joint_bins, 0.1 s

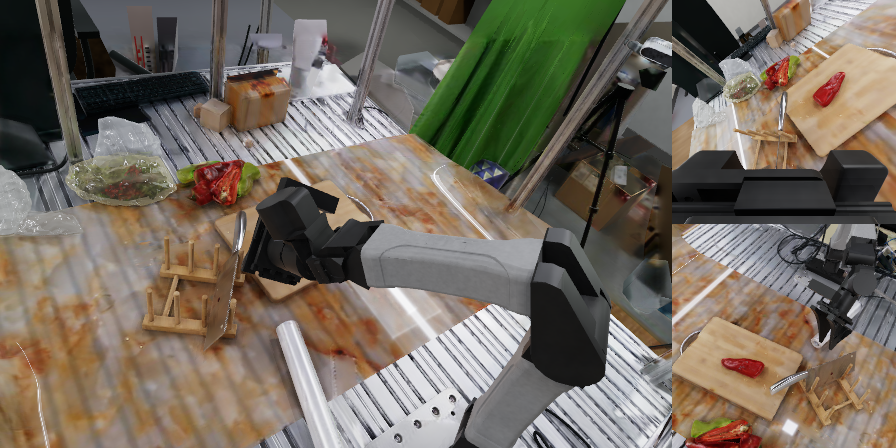R joints 25 97 67 -16 24 51, 416 151 140, 75 -10 -66, -42 -83 -35, 39. Camera 33 419 726, 49 -54 -69, -55 -80 23

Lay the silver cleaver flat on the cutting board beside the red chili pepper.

129 130 128 130 129 132 136
